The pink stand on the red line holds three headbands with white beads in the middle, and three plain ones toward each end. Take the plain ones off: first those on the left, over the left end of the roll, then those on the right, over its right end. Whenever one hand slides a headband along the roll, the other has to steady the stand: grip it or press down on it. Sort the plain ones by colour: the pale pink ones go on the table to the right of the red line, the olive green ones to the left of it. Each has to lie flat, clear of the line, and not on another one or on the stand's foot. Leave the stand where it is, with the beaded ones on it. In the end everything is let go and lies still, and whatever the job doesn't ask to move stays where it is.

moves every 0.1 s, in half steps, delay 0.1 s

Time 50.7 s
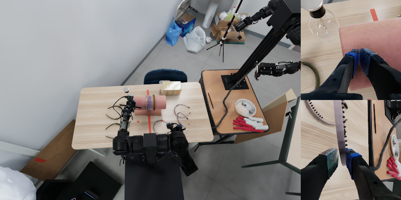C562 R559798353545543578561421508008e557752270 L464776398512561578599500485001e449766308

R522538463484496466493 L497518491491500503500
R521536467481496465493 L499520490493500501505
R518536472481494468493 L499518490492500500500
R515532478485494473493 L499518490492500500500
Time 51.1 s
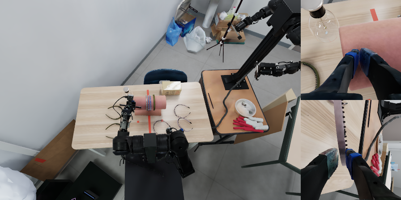C562 R563805347552540575540410519008e552752268 L464776398512561578599500485001e449766308

R509520486489496483493e482506498 L497518491493500501500
R505518490492498488493e479506498 L497518491491500503500
R506516492493498490493 L497518491491500503500
R509518492493498490493 L499518490493500501500
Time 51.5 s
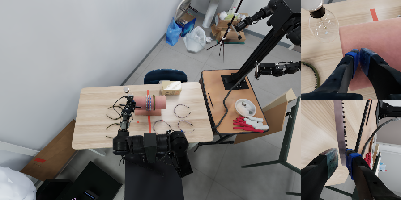C562 R564809344555539574528408527008e549753268 L464776398512561578599500485001e449766308

R506514497496498493493 L499518490492500500500
R504514499497500494493 L499518490492500500500
R503508500 L499518490493500501500
R501508499 L497518491491500503500
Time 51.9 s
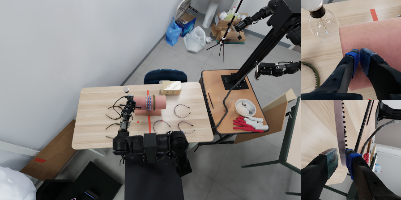C562 R564812343555538574523407530008e549754269 L464776398512561578599500485001e449766308

R501510499 L499518490493500501500
R501508499500500500540 L499518490492500500500
R502508496499500501540 L499520490492500500500
R500504497500500500540 L497518491493500501500
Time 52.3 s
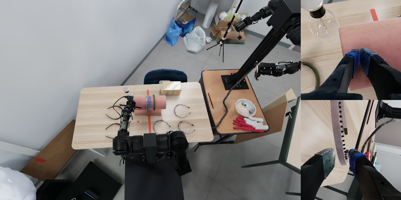C562 R565813343556538574523407530026e548755270 L464776398512561578599500485001e449766308

R500500500500500500534 L497518491491500503500
R501500501500500500521 L497518491491500503500
R501498501500500500509 L499518490493500501500
L499518490492500500500
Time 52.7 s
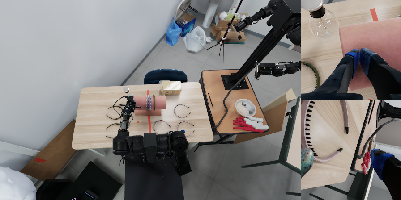C562 R565813343556538574523408531069e548755270 L464776398512561578599500485001e449766308

L499518490492500500500
L499518490493500501500
L497518491493500501500
R470494498502502511500 L499518490493500501500
R441488492502504523500 L499518490493500501500
R445490491501504521500 L499518490493500501500
R452494510501504527500 L499518490492500500500
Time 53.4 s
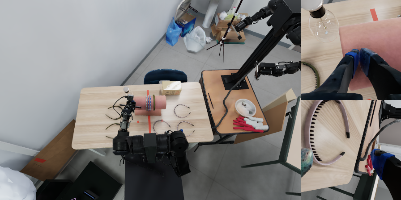C562 R559811343553541574531409528070e546755269 L464776398512561578599500485001e449766308

R452494534500506535500 L499518490492500500500
R444486552504506540460 L499518490493500501500
R441484560510506540460 L497518491493500501500
R440484556510506540467e503522533 L497518491493500501500
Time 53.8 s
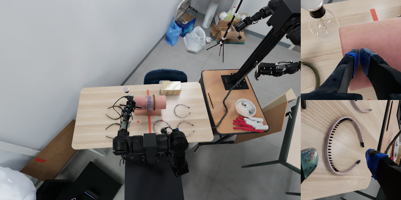C562 R550811348546553571552419527048e544756269 L464776398512561578599500485001e449766308

R439482552510506540486e507522534 L497518491493500501500
R439474549511504539495 L499518490493500501500
R439472543511506539500 L497518491493500501500
R439468538510506540500 L499518490493500501500
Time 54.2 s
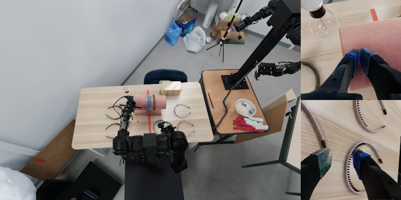C562 R538809357533560573574436519025e543759275 L464776398512561578599500485001e449766308

R441464536509506541500e501514527 L499518490493500501500
R446460536507508540500e507514531 L499518490493500501500
R451456538507506537500 L499518490492500500500
R452454539509506538500 L499518490492500500500
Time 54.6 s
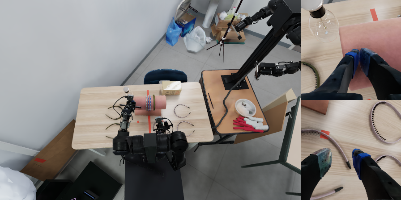C562 R527803364519564574590459513024e541761279 L464776398512561578599500485001e449766308

R452452539507508540500 L497518491491500503500
R450444544504508540500e493516545 L497518491493500501500
R449436548504508540500e495518559 L499520490493500501500
R446418562507506531500 L499518490493500501500
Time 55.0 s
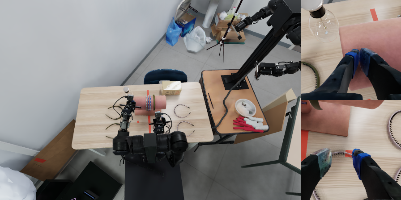C562 R516794371505566575599485506024e538764285 L464776398512561578599500485001e449766308

R443410567506506527500 L499518490493500501500
R460436548508502517500e479510563 L499518490492500500500
R482468522505500506500e503504533 L499518490492500500500
L497518491491500503500
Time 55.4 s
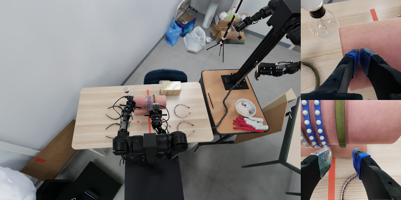C562 R508781380497563577600500503024e534766297 L464776398512561578599500485001e449766308

L497518491491500503500
L499518490493500501500
L499518490492500500500
L499518490492500500500
L499520490491500503500
R499502517 L497518491493500501500
R498502530 L499518490492500500500
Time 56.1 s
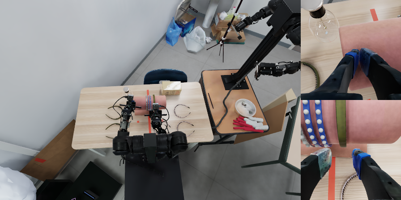C562 R507781381497564577600500504024e535767298 L464776398512561578599500485001e449766308

R496500531 L499518490493500501500
R498500527501498501500e519500535 L497518491493500501500
R498504521e523500530 L499518490493500501500
R505506520 L499518490493500501500
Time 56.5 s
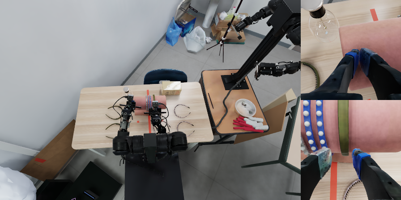C562 R507782385496564577600501504024e535767303 L464776398512561578599500485001e449766308

R499506517 L499518490493500501500
R498506515 L499518490492500500500
R498504515 L499518490492500500500
R498504510 L497518491491500503500
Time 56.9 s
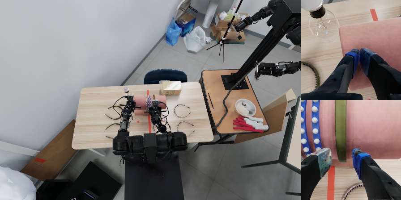C562 R507783388497564577600500505024e537767306 L464776398512561578599500485001e449766308

R500504506e508498512 L499518490493500501500
R498502504e510498510 L499518490493500501500
R501500504 L499518490492500500500
R499500501500500500476 L499518490492500500500
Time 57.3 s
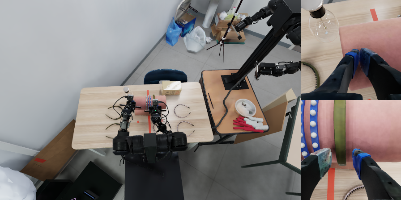C562 R507783390497564577600500504024e537766308 L464776398512561578599500485001e449766308

R500502500500500500476 L497518491491500503500
R500502500500500500489 L497518491493500501500
R500502500500500500489 L499518490493500501500
R500502500500500500489 L499518490493500501500
L499518490492500500500
L499520490492500500500
L497518491493500501500
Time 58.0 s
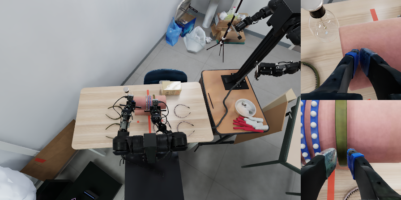C562 R507783390497563577600500504012e538766308 L464776398512561578599500485001e449766308

L497518491493500501500
L497518491491500503500
R527498499 L497518491491500503500
R552496500 L499518490493500501500
R576496503 L499518490492500500500
R582498503 L499518490492500500500
R569498501 L499518490493500501500
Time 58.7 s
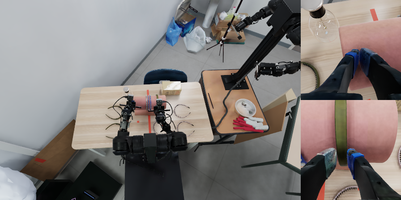C562 R516783390495564577600501505012e544766306 L464776398512561578599500485001e449766308

R569498501 L497518491493500501500
R571498500 L499518490493500501500
R569498501 L499518490493500501500
R557500476497504506490 L499518490492500500500
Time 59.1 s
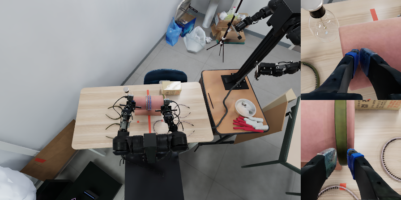C562 R529784391496564577600501505012e551764303 L464776398512561578599500485001e449766308

R547502451495506515490 L499518490492500500500
R541502448497508514490 L497518491493500501500
R528504439495508515490 L497518491493500501500
R512502428494508520490 L497518491493500501500
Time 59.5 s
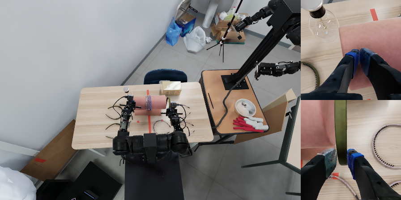C562 R537785383493566575599511500012e556762294 L464776398512561578599500485001e449766308

R510504423492510521490 L497518491493500501500
R504506422492510524490 L497518491493500501500
R497508421493510525490 L497518491493500501500
R497506426494508522490 L497518491492500500500
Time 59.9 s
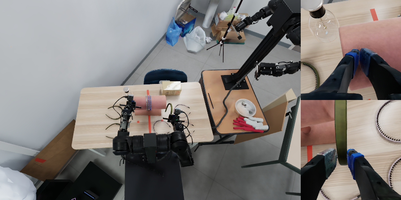C562 R539786369487567573596526493012e555758279 L464776398512561578599500485001e449766308

R488508426493506525490 L497518491492500500500
R481508427493504528490 L497518491493498501500
R481510439492504524490 L497518491493498501500
R466510455495500524490 L499518490493500501500
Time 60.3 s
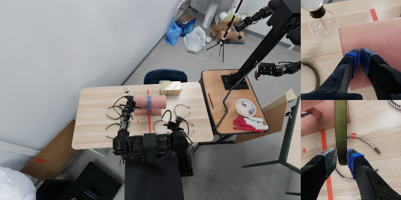C562 R535788355477567570589543488012e551751266 L464776398512561578599500485001e449766308

R443510466498496527490 L499518490493500501500
R447510473498496524490 L499518490493500501500
R440516485496494523490e504496499 L499518490493500501500
R432518495498492524490e510508510 L499518490492500500500
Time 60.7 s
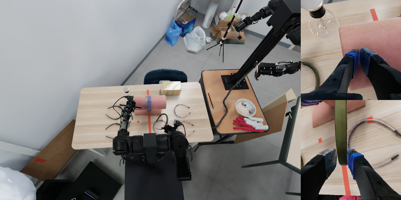C562 R526789350465563569581557489012e547748261 L464776398512561578599500485001e449766308

R432518498498488521490 L499518490492500500500
R435516503498492521490 L499518490493500501500
R430516508498494524490 L497518491493500501500
R442512508499494520490e501520521 L499518490493500501500
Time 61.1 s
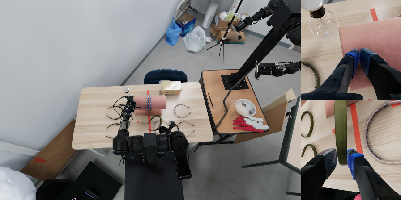C562 R514794349452560564573568491012e547750264 L464776398512561578599500485001e449766308

R442516508498496521490e503520524 L499518490493500501500
R435522503495494524490 L499518490493500501500
R452518501495496518490 L499518490492500500500
R453514503497498520490 L499518490492500500500
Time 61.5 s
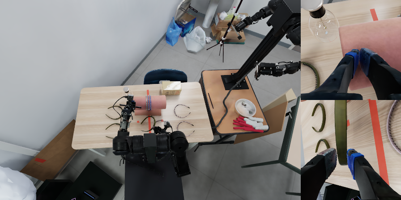C562 R502798349442554561562578490012e546754268 L464776398512561578599500485001e449766308

R443520501495500524490e495518524 L497518491493500501500
R435526498492498527490e496520528 L497518491493500501500
R439526497492496524490 L497518491493500501500
R450526500492498521490 L497518491493500501500
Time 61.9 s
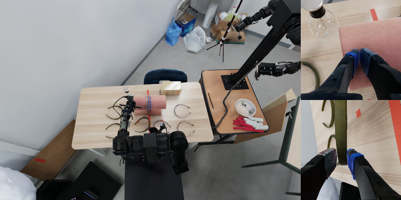C562 R492803348434547558549586486012e544757272 L464776398512561578599500485001e449766308

R452522498494500520490 L497518491493500501500
R469512502498500513490e504512521 L497518491493500501500
R474510502498500513490e509510522 L497518491492500500500
R476512501498498510490 L497518491492500500500
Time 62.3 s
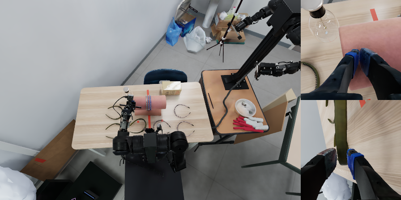C562 R484807348429542556538591481012e542760275 L464776398512561578599500485001e449766308

R480512499498498507490 L497518491493498501500
R482508501500500508490 L497518491493498501500
R481506504500500508490 L499518490493500501500
R483506502498500507490 L499518490493500501500
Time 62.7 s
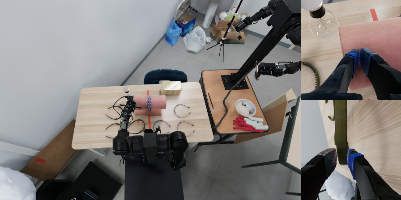C562 R482811347427540555534592479012e542761278 L464776398512561578599500485001e449766308

R487500504 L499518490493500501500
R489502502e505504511 L499518490493500501500
R490504501501500504490e504506513 L499518490493500501500
R493502501 L499518490493500501500
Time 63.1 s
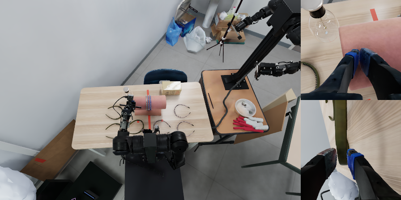C562 R479812347426538555531592478012e541762280 L464776398512561578599500485001e449766308

R497504503 L499518490492500500500
R497502506 L499518490492500500500
R497500503503498503540 L499518490493500501500
R497498503501498501540 L497518491493500501500
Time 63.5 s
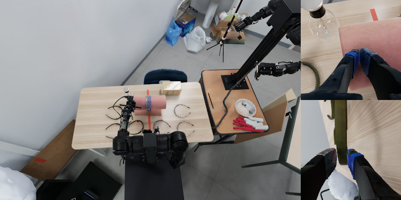C562 R479814347425538554531592478016e541762281 L464776398512561578599500485001e449766308

R497498503501500501540 L499518490493500501500
R497496503501500501531 L499518490493500501500
R497496503501500501517 L499518490492500500500
R496494504501500501507 L499518490492500500500
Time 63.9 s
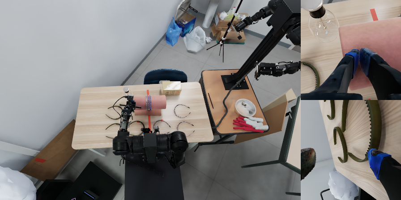C562 R479814347425538554531592478066e541763281 L464776398512561578599500485001e449766308

R497494503 L497518491493500501500
R497496503 L497518491493500501500
R499496501 L497518491493500501500
L497518491493500501500
L497518491493500501500
R516486488500500500523 L498488489493500501500
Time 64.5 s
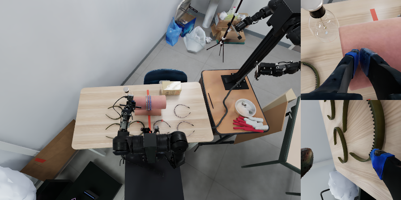C562 R479814347425538554531592478069e541762281 L464776398512561578599500485001e449766308

R533472477500500500523 L498458489492500500500
R536476472500498500514 L499444496
R531464474 L493432493510498499500
R523442478 L488434476513498499500
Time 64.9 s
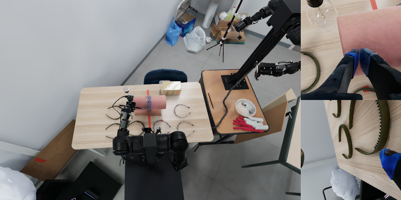C562 R483809344424536555530593479092e545760277 L464774394512569572599499484001e449766310

R515454486 L489454480510500499500
R510458490e498480469 L489464477507500499540e473496489
R509456492e494482470 L488464476507500499540e468494489
R507448496 L487462474508500503540
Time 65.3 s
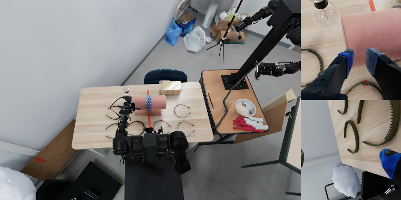C562 R486799342424536554530593479092e548756271 L462767389512567573599498485025e446765308

R503472494 L492472486507500502540
R502478496 L495474491507500499540
R503478497 L495474491507498499530
R503476497 L493474490507498499514e468488497
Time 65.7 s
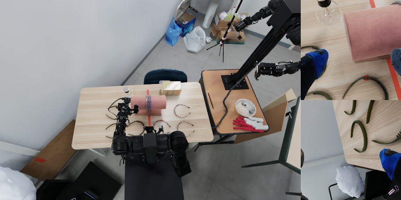C562 R486792342424536555529593479092e547754268 L460764385512567573599500485083e443765306

R503482497 L496476493507500499505e462486497
R502486496e492494488 L495478494506502503500
R503486497e490494490 L499476496507502502500
R503486497 L500476494508500500500
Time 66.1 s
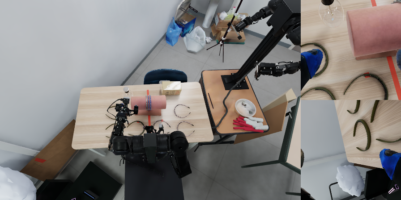C562 R487789341424536554530593480092e548753267 L459763383511567573599499486092e438763305

R501486499 L499476496507500499500e469486496
R500490497 L499480496507500499500e463482499
R500496497 L497482503508502503500
L500482506508502500500
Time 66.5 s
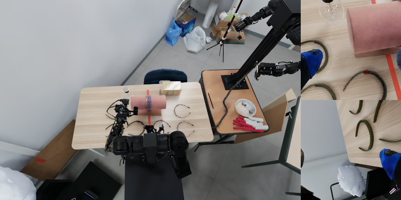C562 R487786342424536555529593480092e547752266 L458762381511567573599499486092e434761305

L503484506507502499500
L503482506508502500500
L504482507508500500500
L501488504
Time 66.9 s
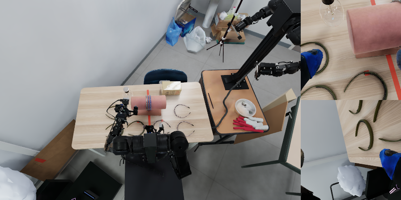C562 R487786341424536554530593479092e547752266 L459761381511567574599499485092e433761305

L501492504
L501494501
L501496501
hold
